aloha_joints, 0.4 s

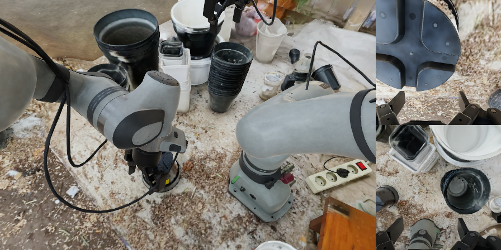R joints -2 -49 -6 -140 -4 92 -12, 287 -390 410, 1 0 -100, 11 -99 0, 88. L joints -29 7 -39 -139 9 122 1, 153 -11 102, -9 35 -93, -97 -23 1, 88. Camera -115 6 700, 50 -34 -80, -56 -83 0
[-0.514, 0.127, -0.676, -2.423, 0.165, 2.137, 0.010, 1.00, -0.031, -0.848, -0.104, -2.449, -0.063, 1.597, -0.216, 1.00]

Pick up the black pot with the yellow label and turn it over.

[-0.525, 0.172, -0.673, -2.373, 0.197, 2.115, -0.020, 1.00, -0.030, -0.850, -0.104, -2.449, -0.064, 1.595, -0.216, 1.00]
